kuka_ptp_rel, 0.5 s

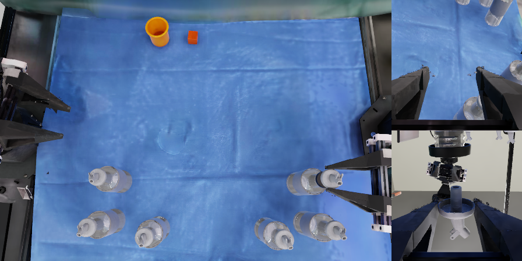R joints 63 -26 69 85 -66 135, -109 -207 207, 9 98 -18, -99 10 3, 31. L joints -7 -68 60 1 34 -14, -27 235 273, -9 -88 -46, -98 0 19, 42. Camera -142 5 680, 24 4 -97, 1 -100 -4

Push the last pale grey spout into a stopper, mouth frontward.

R: PTP_REL {A1 1.79, A2 1.84, A3 0.82, A4 0.57, A5 -1.84, A6 2.59}
R: GRIP(0.0)
L: GRIP(43.0)
